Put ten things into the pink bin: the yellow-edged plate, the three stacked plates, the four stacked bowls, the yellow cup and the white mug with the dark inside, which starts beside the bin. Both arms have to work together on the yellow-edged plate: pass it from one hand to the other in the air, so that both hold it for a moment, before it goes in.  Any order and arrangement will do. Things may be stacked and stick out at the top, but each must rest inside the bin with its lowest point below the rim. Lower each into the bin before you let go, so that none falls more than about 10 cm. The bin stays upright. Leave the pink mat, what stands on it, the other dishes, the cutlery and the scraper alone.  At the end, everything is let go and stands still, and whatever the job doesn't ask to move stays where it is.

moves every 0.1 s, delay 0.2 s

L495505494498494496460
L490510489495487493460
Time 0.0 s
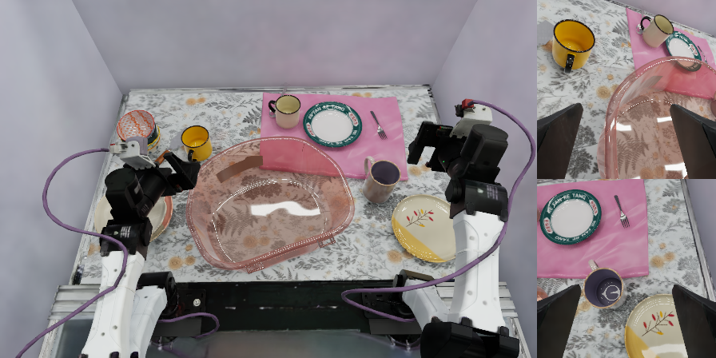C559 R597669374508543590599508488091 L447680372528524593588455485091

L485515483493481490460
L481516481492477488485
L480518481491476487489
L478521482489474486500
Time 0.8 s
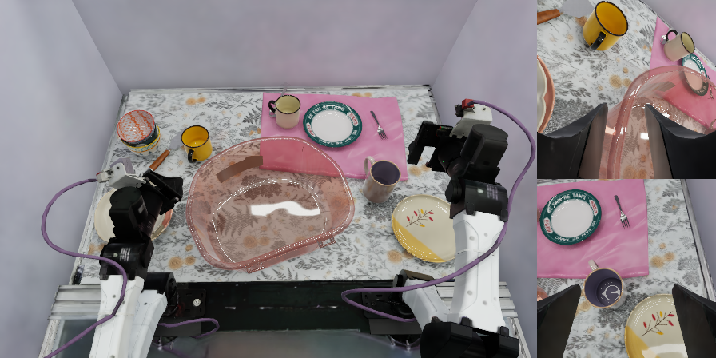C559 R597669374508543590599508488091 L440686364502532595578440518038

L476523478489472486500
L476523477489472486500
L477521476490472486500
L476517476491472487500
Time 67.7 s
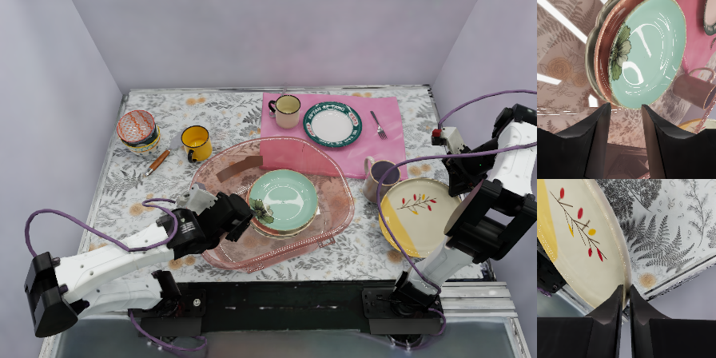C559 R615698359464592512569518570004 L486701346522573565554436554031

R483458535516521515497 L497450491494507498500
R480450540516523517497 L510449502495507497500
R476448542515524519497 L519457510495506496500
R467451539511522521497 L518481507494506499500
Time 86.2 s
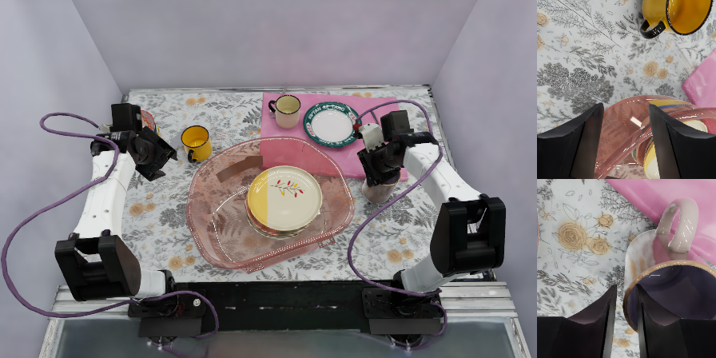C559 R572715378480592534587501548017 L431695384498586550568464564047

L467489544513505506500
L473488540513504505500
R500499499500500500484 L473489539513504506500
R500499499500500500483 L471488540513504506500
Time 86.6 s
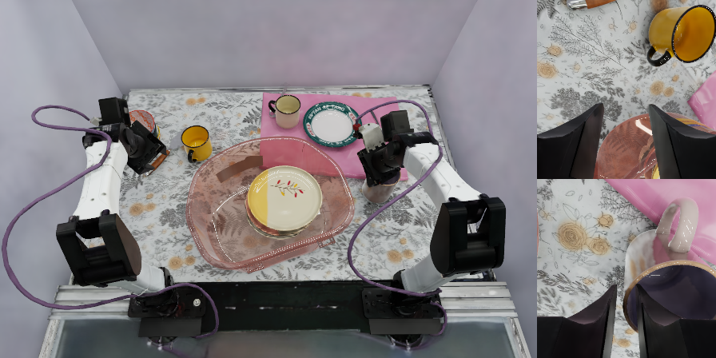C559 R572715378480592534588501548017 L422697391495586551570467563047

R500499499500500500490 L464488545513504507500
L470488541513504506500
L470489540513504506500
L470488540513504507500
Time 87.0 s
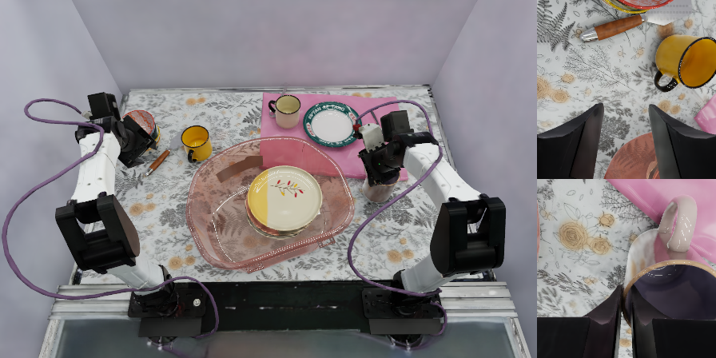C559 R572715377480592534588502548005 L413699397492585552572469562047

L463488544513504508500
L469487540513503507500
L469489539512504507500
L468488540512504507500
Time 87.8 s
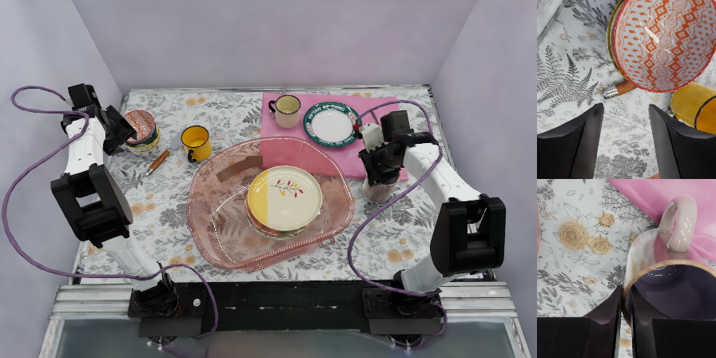C559 R572715377480592534588502548005 L395705411486583554576474560047

R500484501 L471485537512503508500
R500481504 L473486535512503507500
R499476507503500500496 L482485528511503506500
R499473511505500501496 L489483523511502505500
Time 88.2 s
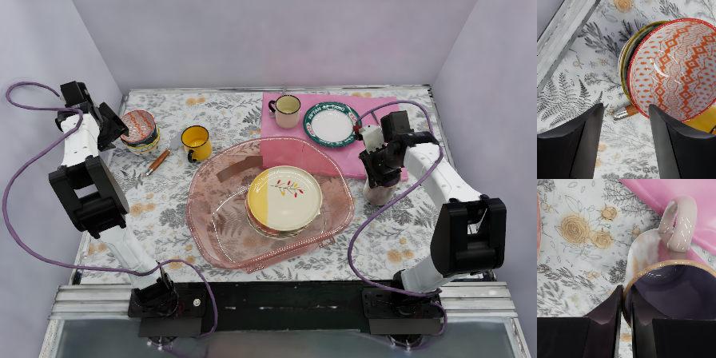C559 R572715375480593530588503548005 L387707416484582554577476559047

R499473512505500501496 L493480520511502504500
R499475511505500501496 L494479520511502504500
R499477509505500501496 L494479520511502504500
R498478509505499501496 L494480520511502504500
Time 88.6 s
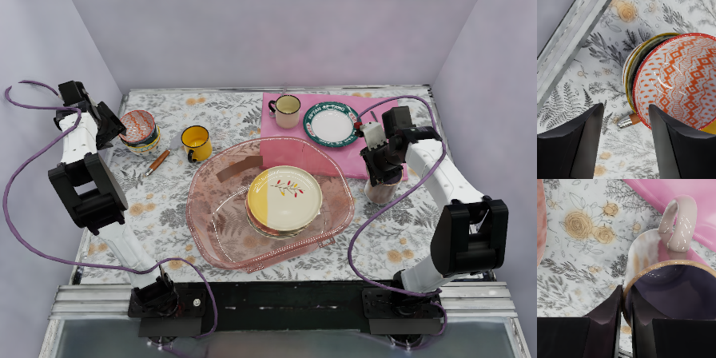C559 R572711375480593530588503548005 L385708418483582555578477558047

R498478509505499501496 L495482518510501503500
R498477511505499501496 L496486514508501502500
R499480511506500501496 L498490510506501501500
R499483511506500501496 L499494506504500501500
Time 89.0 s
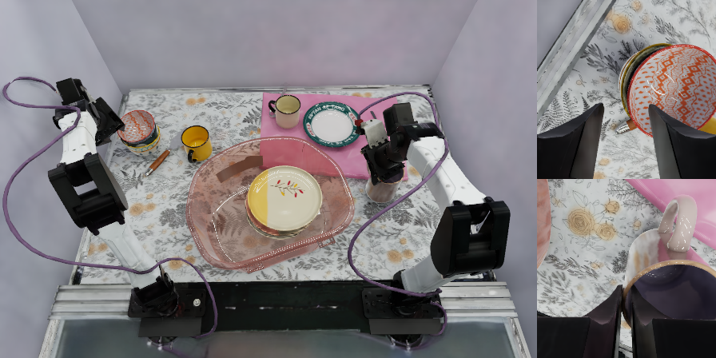C559 R572708375480594529588504548005 L384705421482579559579476556047

R499487510505499501496 L499497502
R499488510505499501496
R498487510505499501496 L501501498
R498487511505499501496 L501501497
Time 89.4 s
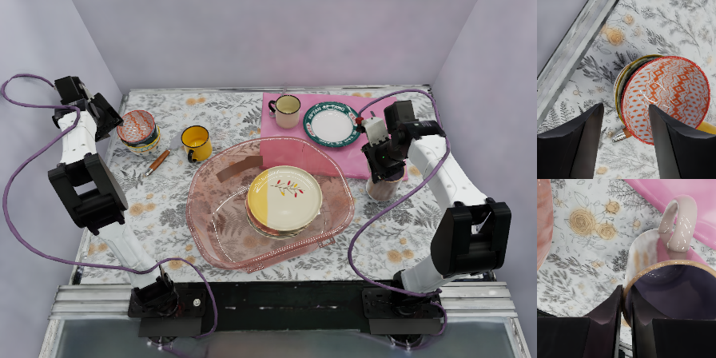C559 R572707375480594529588504548005 L384703424482575563580474554047

R498488511505499501496 L501501497
R499492508504499500496 L501502497
R499497504 L501501497
R499500502 L501501497
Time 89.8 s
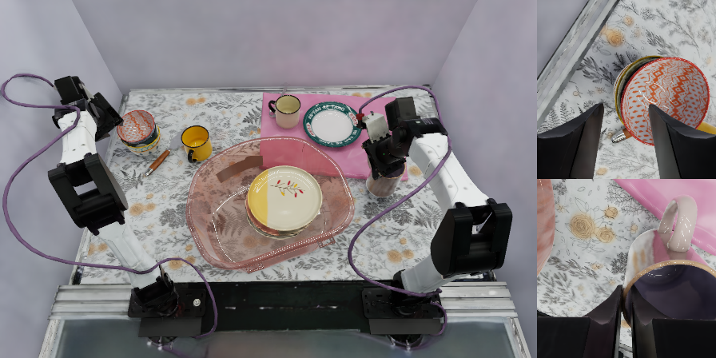C559 R572704377480592533588502548005 L384703424482575563580474554047

R500500502 L501502497
R500500502 L501501497
R500500502 L501502497
L501501497
L501500498
hold
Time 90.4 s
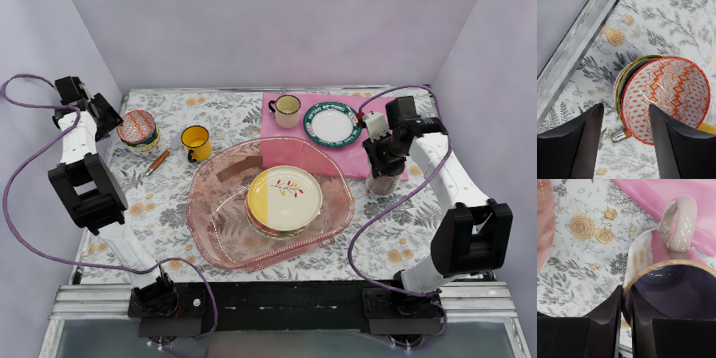C559 R572704377480592533587502548005 L384703423482576563580474554047

L500498499
L500498499
L501498499
hold
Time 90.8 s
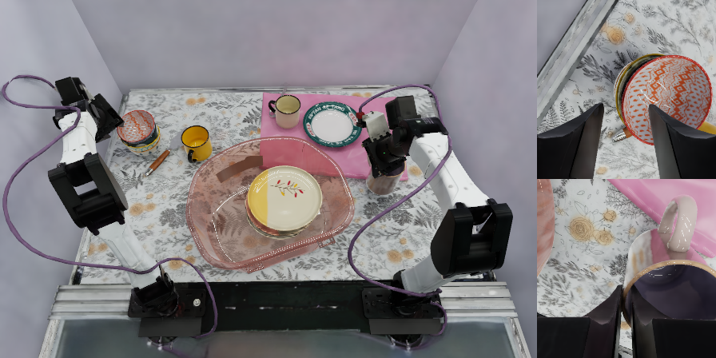C559 R572704378480592533587501548005 L384704423482576563580474554047

hold
hold
L500502500
L500502500
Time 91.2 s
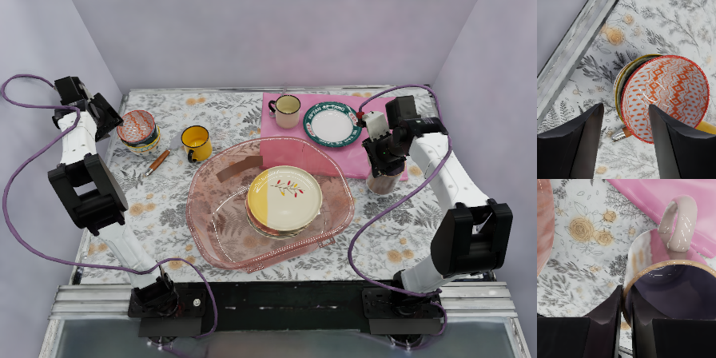C559 R572704378480592534587501548005 L384703423482575563580474554047

hold
hold
hold
hold
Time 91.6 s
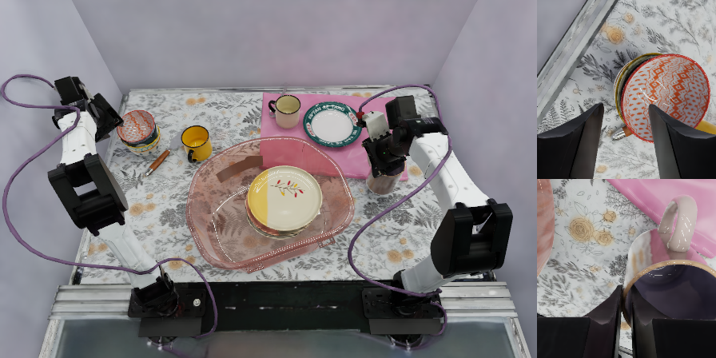C559 R572704378480592534587501548005 L384703423482576563580474554047

L500508502
L499515503
L502526505
L504532508
L505535512
L504535514
L505532516
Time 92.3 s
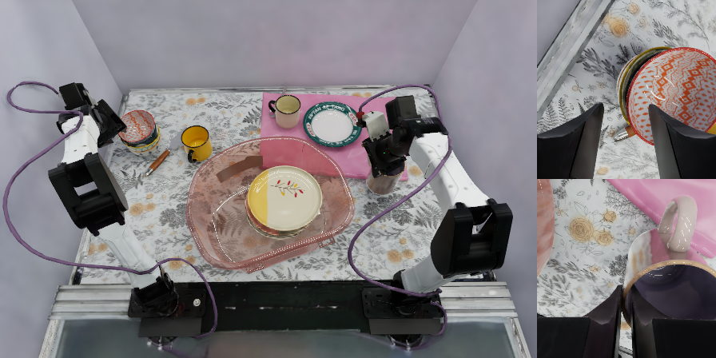C559 R572704378480592534587501548005 L385709421483577561579474555047

L506532515
L504526513
L502521511
L501515510
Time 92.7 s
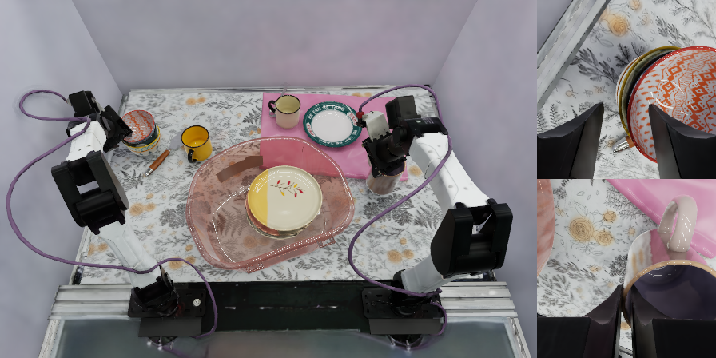C559 R572704378480592534587501548005 L386716423482577562579474555047

L501513509
L502514507500501500493
L503515506499501500493
L503515506499501500495
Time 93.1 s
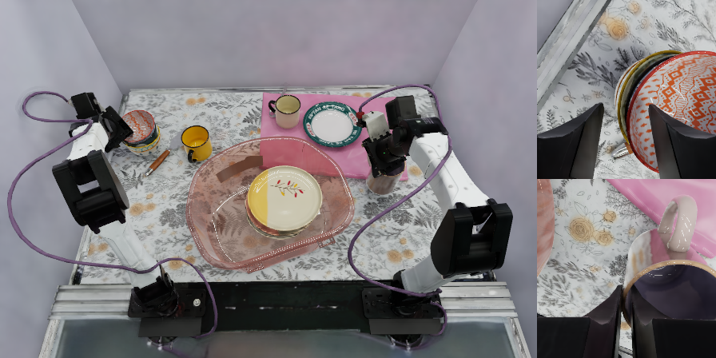C559 R572704378480592534587501548005 L386717424481575563579473555046

L503515505
L503514505
L502509503
L500504501
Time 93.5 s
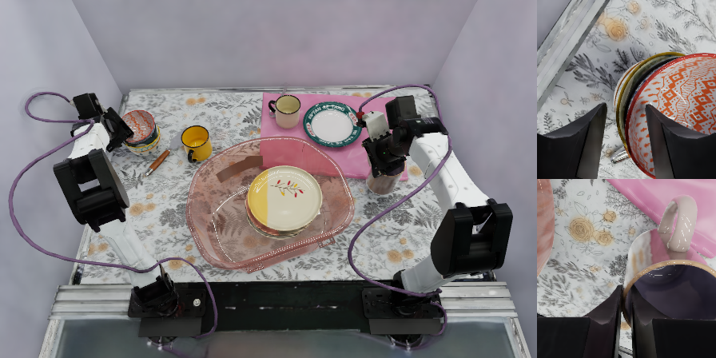C559 R572704378480592534587501548005 L386719425482576563579474555040

L499503499
R494487498 L499502498
R488473497501500500496 L499502498
R486468496 L499502498
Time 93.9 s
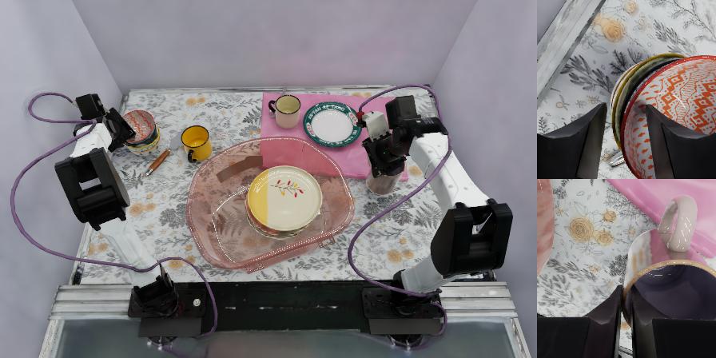C559 R572704378480592534587501548005 L387720426482575563580473554040

R482460496502500499496 L499502498499500500460
R482459493 L499502498499500500460
R482456489500501498496 L498503496498499500469
R486465490 L499506494497499500470
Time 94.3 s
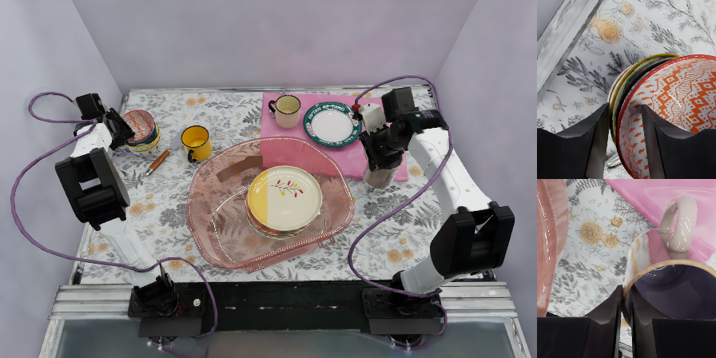C559 R568695378479591536586499551005 L388719427483574565580472553031

R486470490497502498496 L499505495497499500470
R485472488496502497496 L499505495497500500471
R480467489496502497496 L499505495497500500490
R483475492496502497496 L500505495
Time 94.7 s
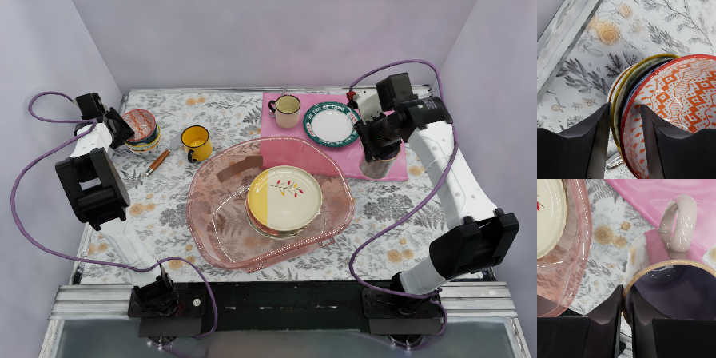C559 R562682377479589539585497552005 L388719427483574565580472553030

R479480490496503498496 L500505495
R477485488494503498496 L500505495
R470483486495503498496 L500505495
R475486490496502498496 L500505496
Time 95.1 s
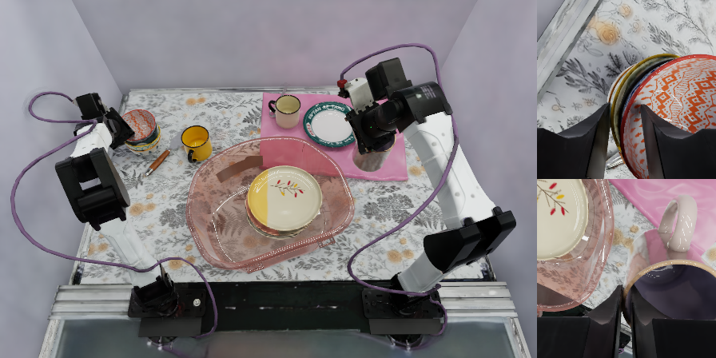C559 R555672375479589540584496553005 L388719427483574565580472553030

R473494489496503499496 L500503496497500499490
R471501488495504498496 L500502496497500497490
R463503488495504499496 L500499496498501496490
R467503491496503499496 L499498497498501496490
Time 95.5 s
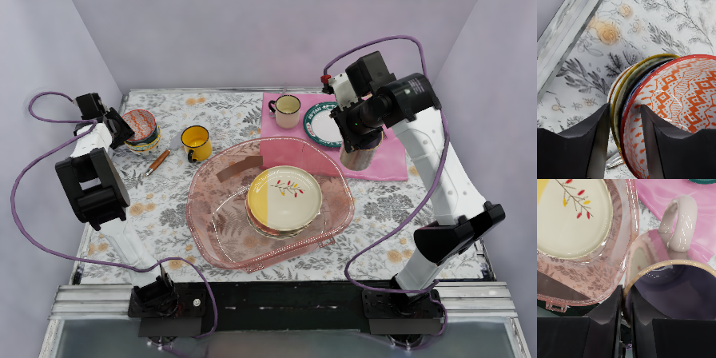C559 R544666372477589539584497555005 L388719427483574565580472553030

R467506493496504500496 L500495497499502492490
R468510494496505499496 L500491498499502489490
R463512493496504499496 L500487498500503487490
R467512494496503499496 L501486499501502488490
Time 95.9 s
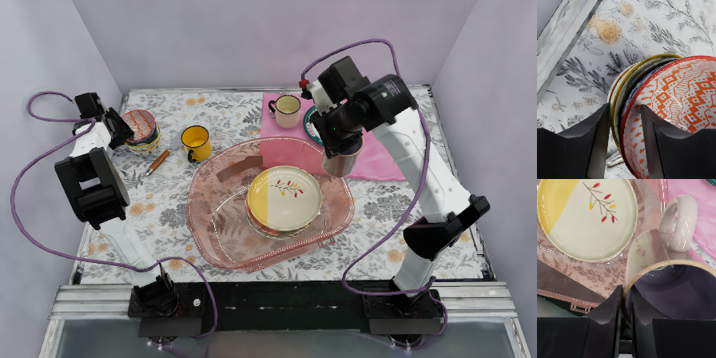C559 R533666369475590536583500556005 L387719427486576564579470553029

R470520496496503499496 L503480499502502489490
R474527500496504500496 L505474500503502489490
R470534501496504500496 L506467503504502488490
R474532502497503500496 L506467505505502490490
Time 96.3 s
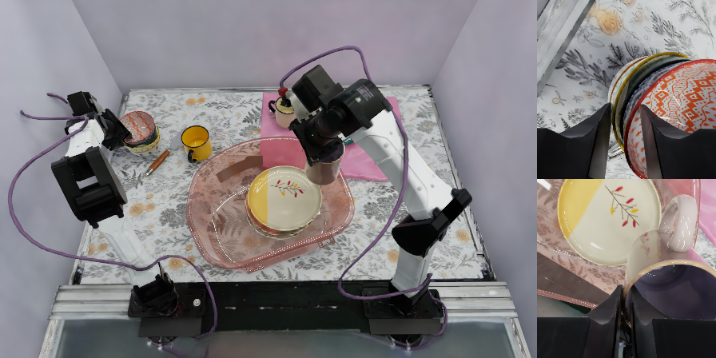C559 R524669366474591532582503557005 L387719425492579561577467554028

R476534503498503500496 L509458508507502492490
R480537506499502501496 L512450511509502494490
R483540506498502500496 L513445513511502496490
R485533504 L513442517513502497490
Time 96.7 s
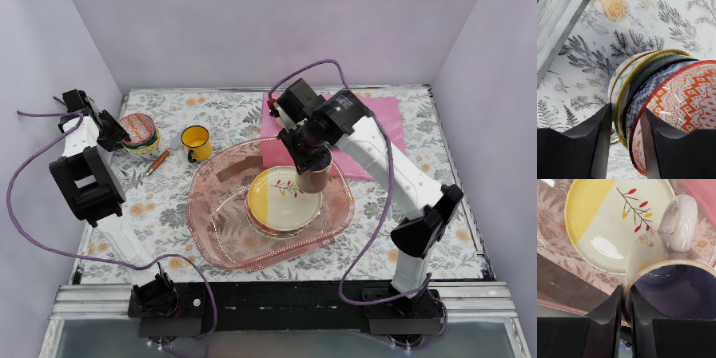C559 R517680365475593529582505556005 L387718422497584554575466557026

R485519504501502503496 L511442520515502497490
R487516503501502503496 L510439523516501498490
R491514502 L511436526518502499490
R494514500 L510435529520502499490
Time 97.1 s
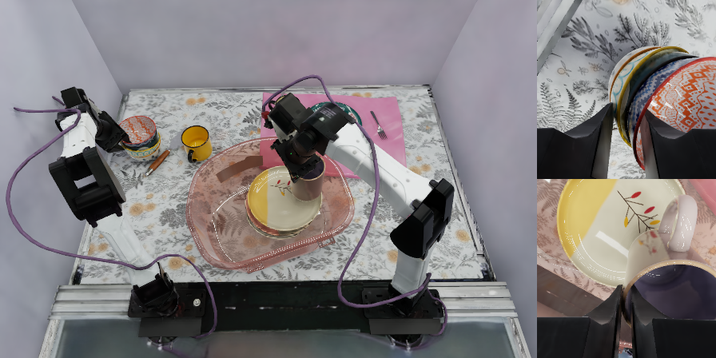C559 R515688366476593527583505556005 L388717419498587550574468559024

R496512499 L510435531521502499490
R496506498 L509436533522502499490
R497501498 L508436534523502499490
R497498497 L508438535524502499490
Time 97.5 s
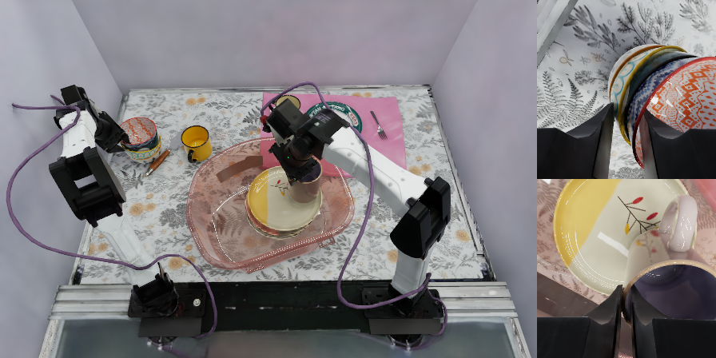C559 R514693367476593527583505555005 L389716417498589546574470561023

R498501497 L508436536524502499490
R498501496 L508436536524502499490
R499500496 L508436536524502499490
R499498496 L508437536524502499490
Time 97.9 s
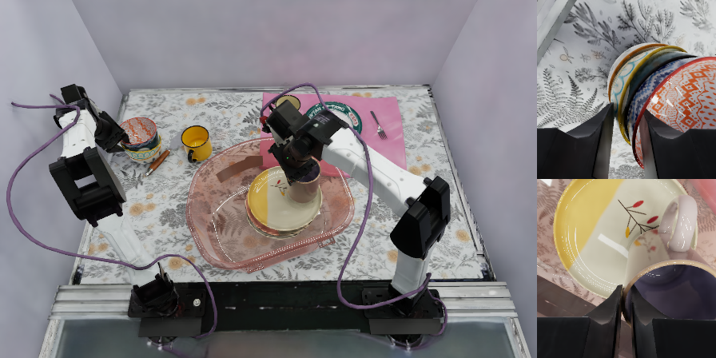C559 R513694367476593527583505555005 L389715416498589545574471561023

R499498496 L507438536525502499490
R499498495 L507438537525502500490
R499501495 L507438536524502500490
R499504496 L507439533523503500490
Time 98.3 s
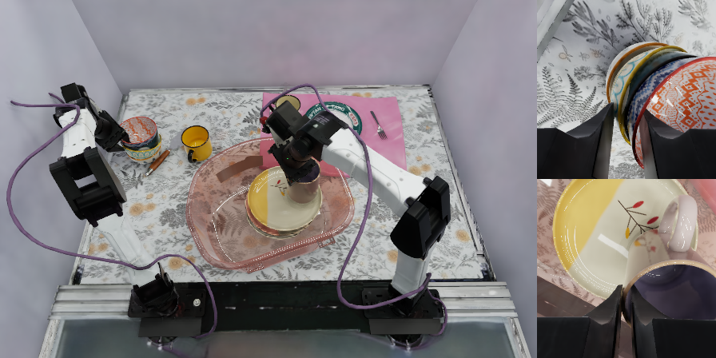C559 R513695367476593528583505555005 L390714417498589545574470561023

R499505498 L507446527521503500490
R499504500 L505456520517503500490
R499502500 L504463516515503500490
L503466516514503500490
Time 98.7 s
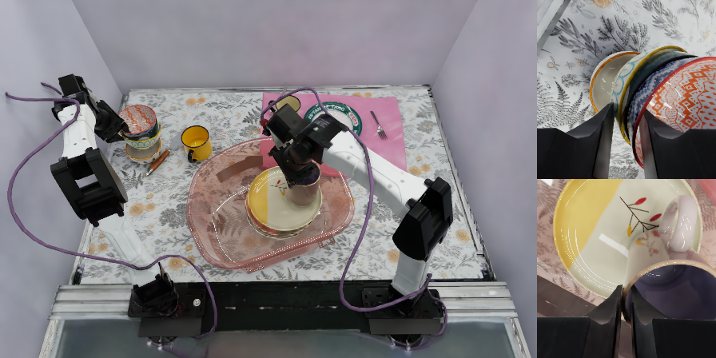C559 R513696366475593527583506555005 L391707421498585552573466559023

L503467516514503500490
L503467516514503500490
L503468515514503500490
L501471515512502500490
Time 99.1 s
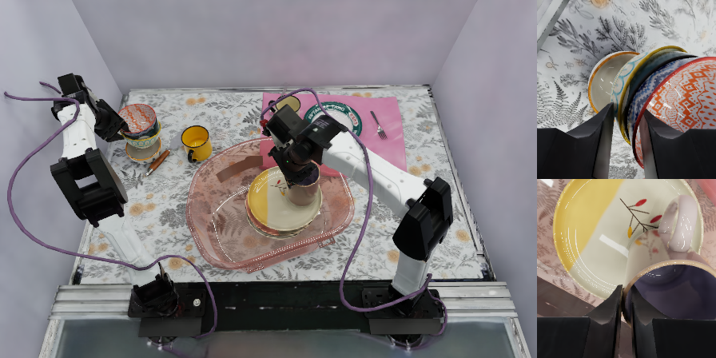C559 R513696366475593528583506555005 L391706422498585553573465558023

L500479512510502501490
L498491509506501501490
L498503504
L498510500
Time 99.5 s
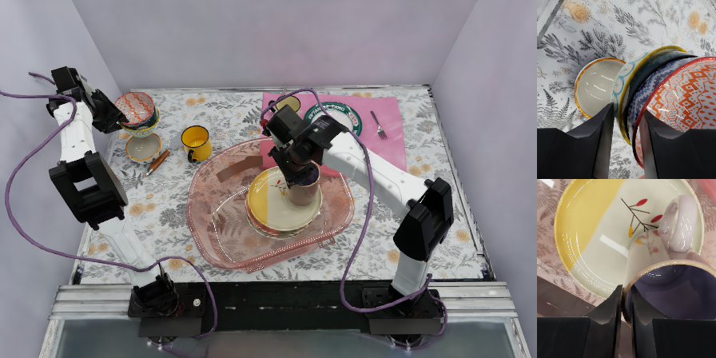C559 R513696366475593528584506555005 L392697425500578563574458552023

L498512497496499499490
L499512497496499499490
L499512497496499499490
R500500500500500500520 L499512497496499499490
R500500501500500500520 L499512497496499499490
R500500500500499500518 L499512497497499499490
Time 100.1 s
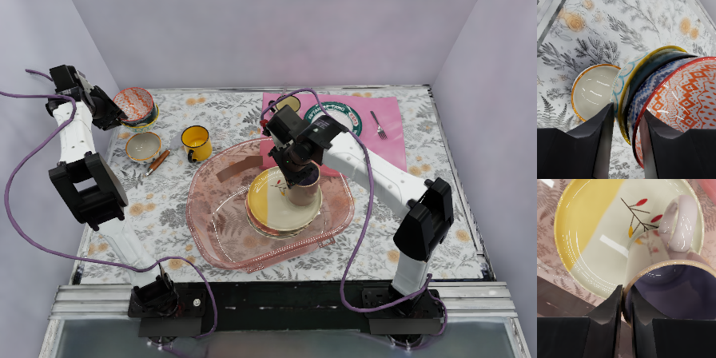C559 R513696366475593528584506555006 L392695426500576565575457550023

R501502500 L499511497497499499490
R501505500 L499511497497499499490
R501505500 L500509498
R501505500 L500508499
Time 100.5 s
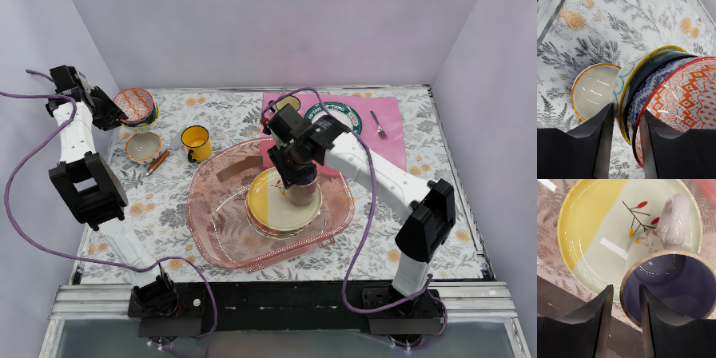C559 R513694366473592529583507555024 L392696426500576565575457551023

R501490500 L511501490497506499490
R502475501 L522493482497512499490
R502474501 L522490482498513499490
R512472501 L530483479500517499490
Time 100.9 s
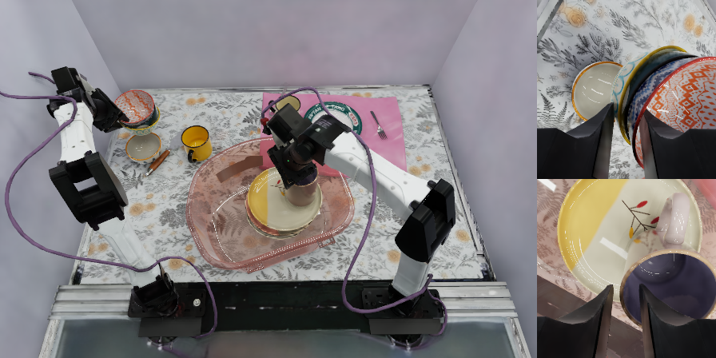C559 R512692367473592530583507555024 L393698425501578562575458551023

R524477497497498496500 L536473477502520499490
R530474497497498496500 L541464475503522499490
R538475499499497498500 L545457472504524498490
R544479496499495499500 L546455472505524498490
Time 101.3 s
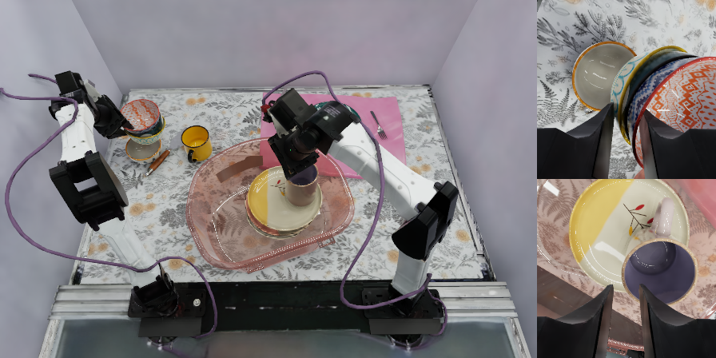C559 R514682367472591532583506556024 L397701420508582557579460547023

R548481494500494500500 L545457471505524497490
R539484491500494501500 L537464475504520497490
R538486491501493501526 L537466474504520497490
R537491491500492501526 L538466473503520497490
